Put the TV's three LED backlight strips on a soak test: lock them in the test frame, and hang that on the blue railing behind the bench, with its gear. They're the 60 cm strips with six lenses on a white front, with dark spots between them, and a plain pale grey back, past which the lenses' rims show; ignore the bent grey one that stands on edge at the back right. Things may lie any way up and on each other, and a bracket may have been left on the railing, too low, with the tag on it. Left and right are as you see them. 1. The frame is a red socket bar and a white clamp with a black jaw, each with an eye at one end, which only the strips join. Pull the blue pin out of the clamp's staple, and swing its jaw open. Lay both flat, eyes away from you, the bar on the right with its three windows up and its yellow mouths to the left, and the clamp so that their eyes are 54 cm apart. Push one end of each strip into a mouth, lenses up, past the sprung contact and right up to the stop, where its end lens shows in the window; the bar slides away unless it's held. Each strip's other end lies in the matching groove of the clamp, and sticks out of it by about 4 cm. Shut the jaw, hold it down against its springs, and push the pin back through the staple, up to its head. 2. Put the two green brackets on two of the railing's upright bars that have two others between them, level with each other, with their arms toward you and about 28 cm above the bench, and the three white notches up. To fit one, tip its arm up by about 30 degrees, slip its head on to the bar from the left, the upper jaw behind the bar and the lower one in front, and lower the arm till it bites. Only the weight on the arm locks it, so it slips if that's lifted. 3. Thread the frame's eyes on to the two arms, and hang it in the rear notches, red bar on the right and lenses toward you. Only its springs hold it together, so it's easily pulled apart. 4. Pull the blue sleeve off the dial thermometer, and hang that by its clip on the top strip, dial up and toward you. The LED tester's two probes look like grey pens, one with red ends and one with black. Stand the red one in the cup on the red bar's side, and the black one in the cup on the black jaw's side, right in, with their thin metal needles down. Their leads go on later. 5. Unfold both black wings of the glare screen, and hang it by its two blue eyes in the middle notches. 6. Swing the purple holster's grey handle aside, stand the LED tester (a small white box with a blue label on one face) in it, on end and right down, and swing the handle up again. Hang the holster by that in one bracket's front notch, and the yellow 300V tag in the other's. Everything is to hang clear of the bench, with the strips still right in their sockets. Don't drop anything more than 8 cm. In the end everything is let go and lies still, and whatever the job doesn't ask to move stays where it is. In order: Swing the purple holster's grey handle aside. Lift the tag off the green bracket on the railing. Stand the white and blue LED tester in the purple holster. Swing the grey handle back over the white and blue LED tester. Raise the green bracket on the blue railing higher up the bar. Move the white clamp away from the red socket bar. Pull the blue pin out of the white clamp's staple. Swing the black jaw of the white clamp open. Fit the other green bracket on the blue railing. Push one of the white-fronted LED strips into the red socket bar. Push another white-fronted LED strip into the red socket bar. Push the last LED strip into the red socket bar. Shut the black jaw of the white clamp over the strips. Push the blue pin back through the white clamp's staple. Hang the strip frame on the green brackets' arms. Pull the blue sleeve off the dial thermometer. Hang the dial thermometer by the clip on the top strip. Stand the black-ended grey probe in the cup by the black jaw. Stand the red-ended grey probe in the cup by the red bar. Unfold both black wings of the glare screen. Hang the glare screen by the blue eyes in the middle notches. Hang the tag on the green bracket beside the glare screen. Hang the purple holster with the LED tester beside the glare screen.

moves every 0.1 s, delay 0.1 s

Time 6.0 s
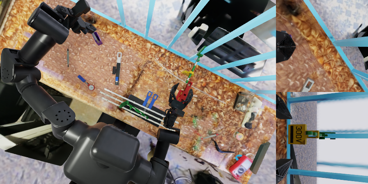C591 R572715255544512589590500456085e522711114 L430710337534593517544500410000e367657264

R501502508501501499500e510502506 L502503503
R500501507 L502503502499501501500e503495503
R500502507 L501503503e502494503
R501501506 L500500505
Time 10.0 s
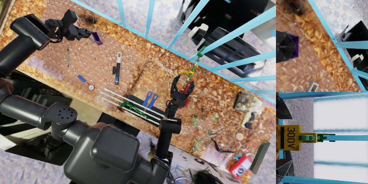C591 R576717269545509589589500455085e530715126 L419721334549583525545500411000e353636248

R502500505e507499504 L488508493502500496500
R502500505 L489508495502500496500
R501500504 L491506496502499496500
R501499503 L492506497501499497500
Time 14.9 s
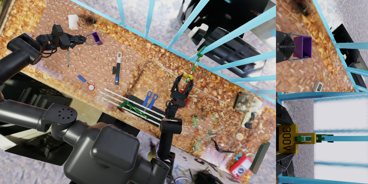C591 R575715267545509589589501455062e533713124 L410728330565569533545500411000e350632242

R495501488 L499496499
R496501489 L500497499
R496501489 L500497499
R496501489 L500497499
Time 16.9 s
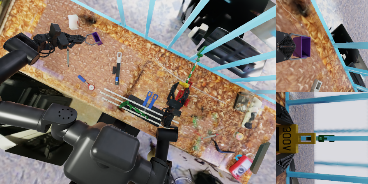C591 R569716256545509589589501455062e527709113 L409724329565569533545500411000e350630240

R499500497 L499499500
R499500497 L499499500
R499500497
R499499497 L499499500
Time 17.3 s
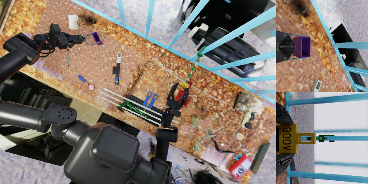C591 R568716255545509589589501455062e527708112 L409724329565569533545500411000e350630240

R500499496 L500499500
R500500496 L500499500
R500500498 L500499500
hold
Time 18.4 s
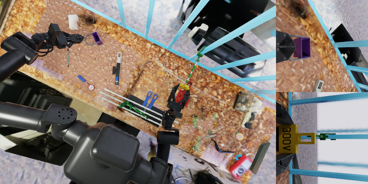C591 R570714251544516588589501455062e529706109 L407721329563571533540508409000e350628239

R509495491494500502490 L496493504506504506500
R510500489493500503490 L496496504506506507500
R512499488493501503490 L496498503506506507500
R509499492496501502490 L497499503505504505500
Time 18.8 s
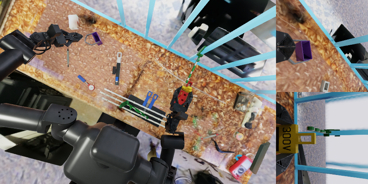C591 R573714248543525587589501455062e531705108 L406719331559573535533517407000e350626238

R508498493496500501490 L496499503505504505516
R508503491494500503490 L496500503506505506516
R512501489493500503490 L495500503506506507514
R510498493495500501490 L497500502504504505505
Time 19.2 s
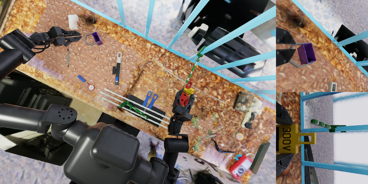C591 R576716244542534584589501455062e534704107 L404719332555575537525527407012e350626238

R511497493496501501490 L497500503504504505540
R509501491494500503490 L496501503505506506540
R513501490494500502490 L496501503506507507537
R511498493496501501490 L496501503505504505519
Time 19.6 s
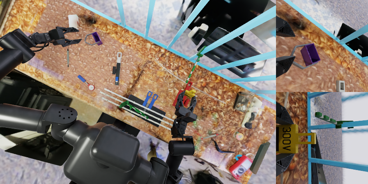C591 R579717241540543581590501455062e537704109 L403719333552577538515535408048e350625238

R510500493495501502490 L497501503504504505526
R510501492494500503490 L496502502505506507521
R514501490494501502490 L496502503506506507514
R512501492496501501490 L497501502504505505505
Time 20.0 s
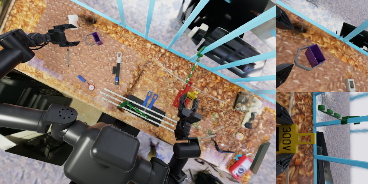C591 R583718237538552577589500455062e541704111 L401720334547579540503544410078e350625238

R510501493496500502490 L498502502503505505500
R510504491494500503490 L496502504504506507500
R515502490493501503490 L496503504505506507500
R511501493495501502490 L497502503504504505500
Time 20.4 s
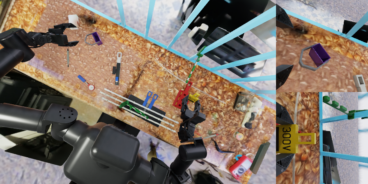C591 R586720233535560572590501455062e545703114 L399720336543580541492549413079e351624239

R512500494496501501490 L497503502504505505500e503496504
R510504492494500503490e520487499 L497503502504506507500
R513503490494501503490e526480496 L494505502504506508500
R513502491495501502490 L496503502503505506500
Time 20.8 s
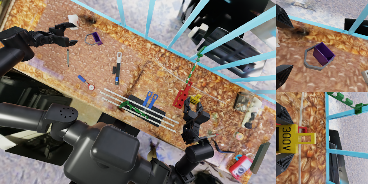C591 R589721230534566567589500455062e551701116 L398721337539581543481553417079e351623240

R510504491495500502490 L497503502503505505500
R510505491494500503490 L496503503504506506500
R512505490493501503490e525473494 L495504503504507507500
R511503493495501502490e523471490 L497503503503505506500
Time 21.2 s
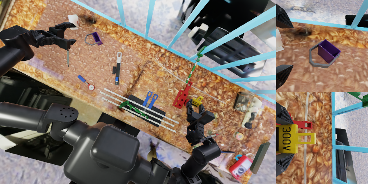C591 R592723227531572562589501455062e557695115 L396722338535582544471555422079e352623240

R509508490493500502490 L498503503503505506500
R507509489493500504490 L497504503503506507500
R511507489493500503490 L497505503504507507500
R509505492494500502490e515478497 L497504502503505505500
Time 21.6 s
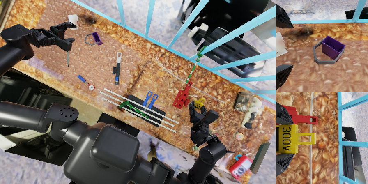C591 R596725222528579555589500455062e566685114 L395723339531583546457555428079e352623241

R508505492494500503490e515475497 L497504502502505506500
R509508489493500503490 L496504503503506507500
R510509488493501503490 L496505504503506507500
R507506491494500503490 L496505503503505506500
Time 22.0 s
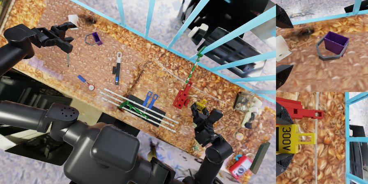C591 R599727219525584548589500455062e571676114 L393724340527584547447554434079e353624242

R509505492494500503490e512477501 L496504503503505506500
R510506491494500503490e513474502 L496505503503506507500
R511507488493501503490 L497505503502507508500
R507508490494501503490 L498505502502505506500
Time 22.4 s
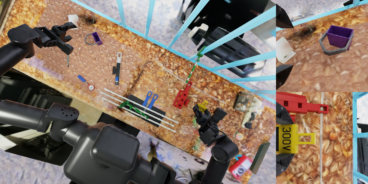C591 R602730215521589540589500455062e576668115 L391725342522584549436550442079e353624243

R508506492494500503490 L497504503502505506500
R508506491494500503490 L496506502502506507500
R512506490494501502490 L496506503502506507500
R508506492495501503490 L497506502502505506500
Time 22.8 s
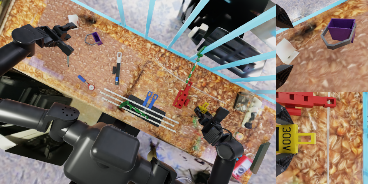C591 R605732212518592534589499455062e579660117 L390726343518584550429547448079e353625244

R509505491494500503490e510461508 L497505503502506506500
R510506490493500503490e511430515 L497506503502506507500
R513507487492501502490 L496506503502506508500
R510510484492500501490 L497506502501505507500
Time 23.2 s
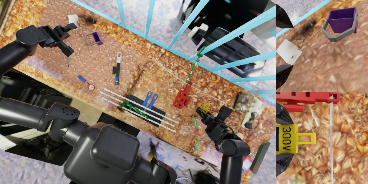C591 R608733210513595528589501455062e583643121 L388728345514584552420541456079e354626246

R508512485492500502490 L497506502501506506500
R509509489493501503490e503477522 L496507503501506507500
R511508488493501503490 L495507503501506507500
R509508489494500503490 L498507502501506506500
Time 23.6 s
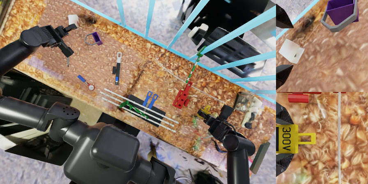C591 R612737205509598517589500454062e585630131 L387730346509584553412532465079e354627247

R509508490494500502490 L497507503501505507500
R509509489493500502490 L496508503501505507500
R509510489493501503490 L496508504501506507500
R508509490494501503490 L496508503501506507500
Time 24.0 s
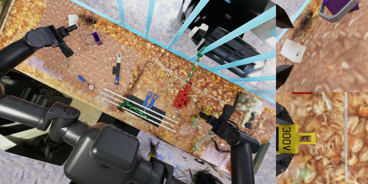C591 R615740201505599509589499454062e585626139 L385732348505584555407523473079e355629249

R508509490494500502490 L497507503501505506500
R508508490494500502490 L497508502500505506500
R507508491495500502490 L497508502500504506500
R507508492495500502490 L497507502500504505500
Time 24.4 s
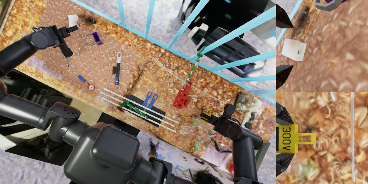C591 R618743198502600502589499455062e586625147 L384734350501583556403515479079e355631250

R506507493495500502490 L497506502500504504500
R506505495496500501490 L497505502500503504500
R504505495 L498506502500502503500
R503506496498501501490 L499507502500502503500
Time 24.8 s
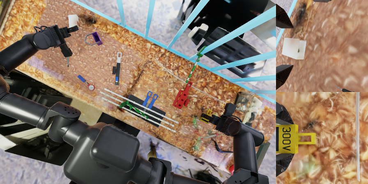C591 R620745196500600496589498455062e586625153 L383736351499583556402510484079e355633251

R503506497 L498508502500502503500
R503505497498500501490 L499507502
R502504497 L498506501499502502500
R503504498498500500490 L498505501499502502500
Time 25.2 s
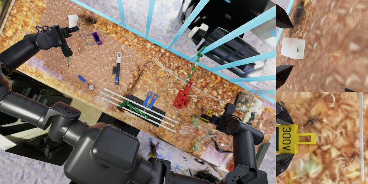C591 R620747194498600495589499455062e586626155 L383737352498582557401507486079e356636252

R502504498 L498505502500501502500
R502503499 L498505501
R502503499499501501490 L499505500500501501500
R502503499 L498504501500501502500
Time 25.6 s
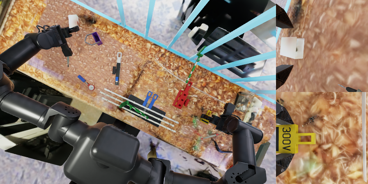C591 R621749194498600493589499454062e586627157 L382739353497582557401505488079e356638253

R502502499 L499504501
R501502499499500501490 L499504501499501501500
R502502499 L498504501
R502502498 L498504501500501501500e502500502
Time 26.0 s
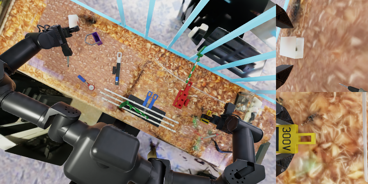C591 R621749193497600492589499454062e586628158 L382739354497582557401503489079e356639253

R502502498 L499504500e502499502
R502502499499500500490 L498504499500501502500
R502503499 L498504499
R501502499 L499504500500501501500
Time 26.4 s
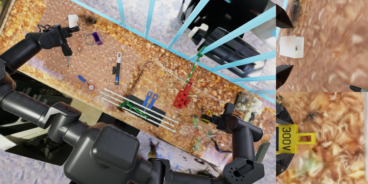C591 R622750193497599490589498455062e586629160 L381740354496582557400502490079e356639254

R501502499499500501490 L499504500
R502502499 L499504500499501501500
R502502499 L499503500
L500502500
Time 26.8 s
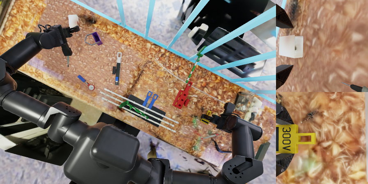C591 R622751192496599489589499455062e586629161 L381741355496582557400501492079e356640254

L499502499
L499502499
L499502499
L499502499
L499502499
L499502499
L499502499
hold
